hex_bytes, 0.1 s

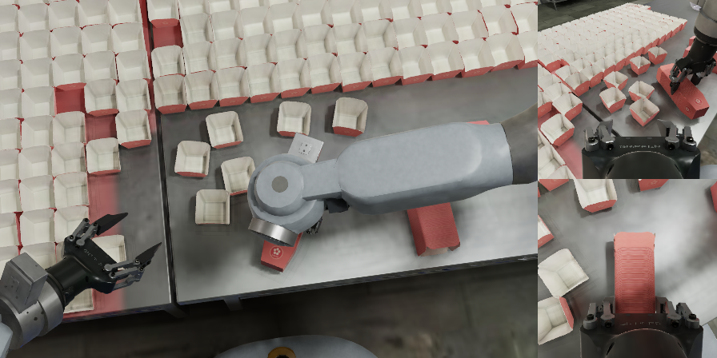R 36 991 244, 6 99 14, 93 -1 -37, 54. L -188 883 199, 51 63 59, 76 -1 -65, 68. Camera 1031, 0 95 30, 100 0 0

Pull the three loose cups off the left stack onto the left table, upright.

84B8A480E8157FD72792983285989D7867D986C554
